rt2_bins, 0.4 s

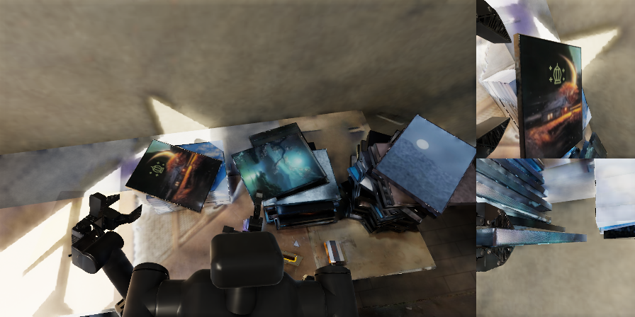R 424 -86 240, 99 -16 -3, 3 0 100, 21. L 371 434 295, 72 -33 -60, -41 -91 1, 103. Camera -12 12 1349, 48 0 -88, 1 -100 1

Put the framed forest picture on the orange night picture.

0 134 162 145 127 128 177 255 128 128 128 128 128 128 0
